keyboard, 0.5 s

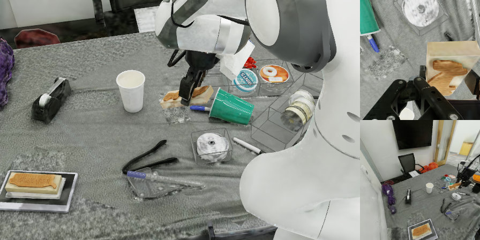R 28 707 795, -17 98 5, -44 -3 -90, 52. Camera 924, 0 71 71, 100 0 0

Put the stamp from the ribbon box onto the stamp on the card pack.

> a53 f1 s20 i1 q3 j3 x40
